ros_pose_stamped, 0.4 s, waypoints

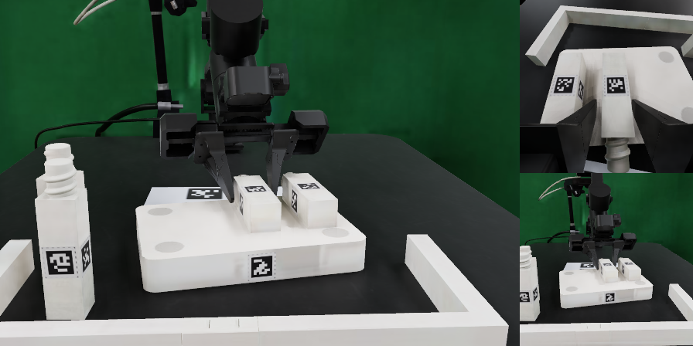R 429 1 51, 71 5 -70, 8 -100 0, 41. Camera 1009 -67 230, -96 13 -26, 13 99 1
pose: {position: {x: 0.4294, y: 0.0006, z: 0.0512}, orientation: {x: -0.922, y: -0.037, z: -0.386, w: 0.014}}
gripper: {position: 0.0413}

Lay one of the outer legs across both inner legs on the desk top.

pose: {position: {x: 0.4202, y: -0.0148, z: 0.0810}, orientation: {x: -0.910, y: -0.021, z: -0.414, w: 0.011}}
gripper: {position: 0.0415}
